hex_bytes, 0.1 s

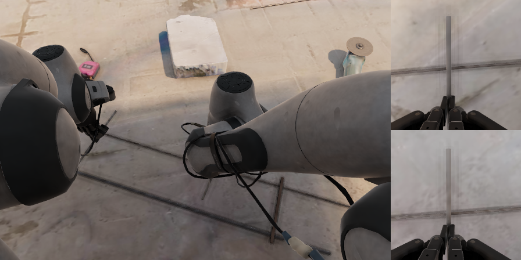R 66 784 370, -2 100 -2, 92 1 -39, 7. L -314 796 461, 1 100 -2, 92 -1 -40, 7. Camera 848, 0 85 52, 100 0 0

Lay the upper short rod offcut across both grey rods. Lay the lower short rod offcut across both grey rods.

7C47B38047F58077F2FF37E27F180C7F38057F3FE9
